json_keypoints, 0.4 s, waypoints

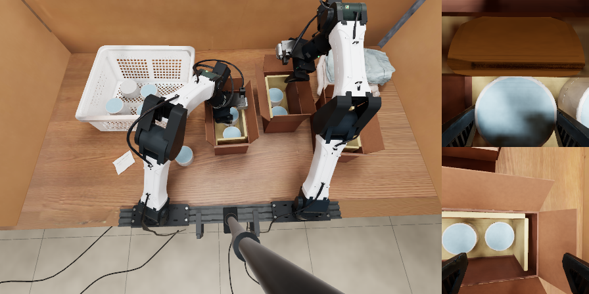R 469 -209 206, 19 40 -90, 98 3 21, 90. L 381 -9 45, 1 -37 -93, -100 -3 1, 72. Camera -27 33 790, 34 -1 -94, -3 -100 0
{"right": {"points": [446.9, -257.6, 313.2, 415.5, -210.6, 193.9, 523.1, -207.8, 217.6]}, "left": {"points": [380.1, 36.2, 156.1, 335.0, -10.1, 45.1, 426.6, -7.1, 44.4]}}

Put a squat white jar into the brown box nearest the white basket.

{"right": {"points": [447.1, -257.7, 313.1, 415.4, -210.7, 193.8, 523.4, -207.8, 217.4]}, "left": {"points": [378.9, 33.7, 158.9, 351.3, -13.7, 48.4, 407.6, -11.9, 48.0]}}
